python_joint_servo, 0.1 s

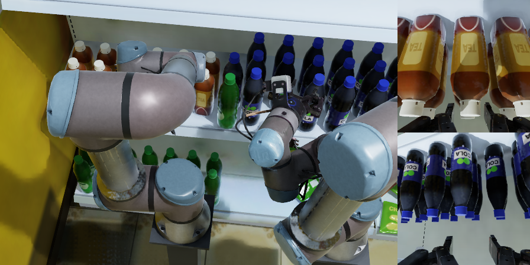R joints 128 -96 159 -212 -145 27, 300 -83 782, 89 -34 -29, 36 93 0, 54. L joints 94 -99 137 -8 93 -177, 417 354 667, 87 -1 -49, 1 100 0, 45. Camera -579 100 1792, 57 6 -82, 11 -99 0
right.servo_j([2.237, -1.674, 2.780, -3.702, -2.525, 0.476])
right.gripper.move(0.054)
left.servo_j([1.640, -1.730, 2.385, -0.135, 1.628, -3.092])
left.gripper.move(0.045)

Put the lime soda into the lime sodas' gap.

left.servo_j([1.615, -1.894, 2.419, -0.012, 1.614, -3.101])
left.gripper.move(0.046)
